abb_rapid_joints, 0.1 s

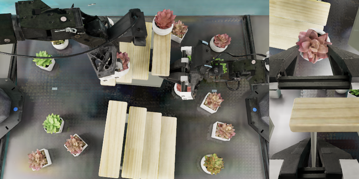R joints -21 0 59 -26 -39 14, 97 -77 125, 7 92 -38, 100 -7 1, 7. L joints 14 -1 11 -2 58 7, 100 54 215, 6 -35 -93, -99 -15 -1, 43. Camera -166 21 811, 29 -2 -96, 1 -100 2
T_ROB_R: MoveAbsJ [-21.4,0.0,59.5,-25.6,-39.1,13.7], vmax, fine, tool0;
T_ROB_R: g_MoveTo 6.9;
T_ROB_L: MoveAbsJ [14.1,-1.0,11.4,-2.0,58.3,6.5], vmax, fine, tool0;
T_ROB_L: g_MoveTo 43.0;

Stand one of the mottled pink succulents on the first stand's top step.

T_ROB_R: g_MoveTo 0.0;
T_ROB_L: MoveAbsJ [13.9,3.5,2.3,-1.8,62.4,6.4], vmax, fine, tool0;
T_ROB_L: g_MoveTo 0.0;
